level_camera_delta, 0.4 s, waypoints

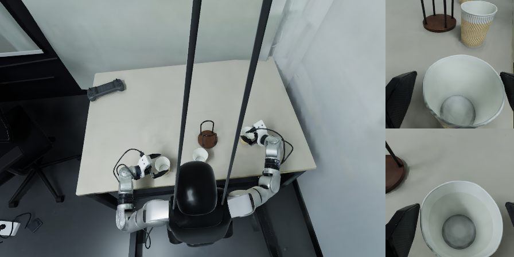R 259 969 523, -48 55 68, 83 3 56, 82. L -158 964 364, 84 32 43, 46 -1 -89, 82. Camera 1049, -2 87 49, 100 2 0

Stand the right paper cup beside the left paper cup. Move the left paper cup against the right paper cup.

R499500501500500500487 L501500500500500500487
